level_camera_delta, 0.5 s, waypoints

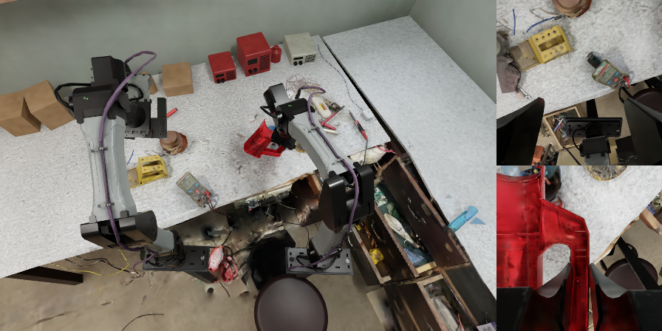R 109 763 471, 18 91 38, 88 2 -47, 18. L -282 614 416, 1 88 47, 100 0 -3, 87. Camera 913, -1 89 46, 100 1 0

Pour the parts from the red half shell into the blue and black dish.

R499504496481496508482 L500500500
